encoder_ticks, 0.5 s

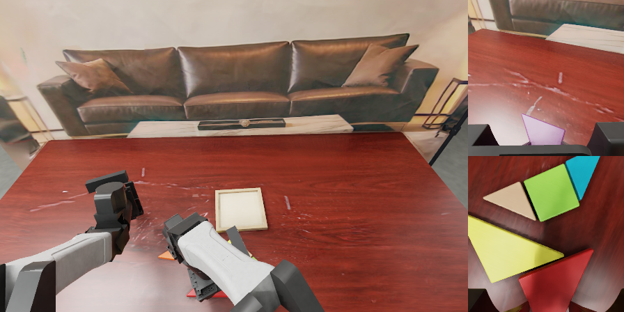R joints 41 128 102 -69 15 109, 321 52 17, 10 -25 -96, -92 -38 0, 46. L joints 4 113 66 23 -15 -9, 529 295 79, 86 32 -40, 37 -93 4, 35. Camera 72 -33 702, 73 1 -68, 1 -100 -1
2512,3508,3204,1268,2214,3288,46,2089,3332,2793,2307,1872,1943,35

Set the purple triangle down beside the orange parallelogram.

2512,3508,3204,1269,2214,3287,36,2167,3199,2625,2413,2198,2133,24
